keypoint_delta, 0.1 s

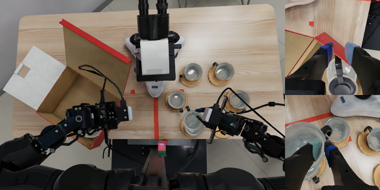R 138 769 44, -72 61 32, 36 -7 93, 6. L -133 721 35, 36 93 9, 10 6 -99, 18. Camera 926, -7 99 14, 100 7 0

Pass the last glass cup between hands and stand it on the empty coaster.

R535511484505499516504500505 L478507495501501508492502507
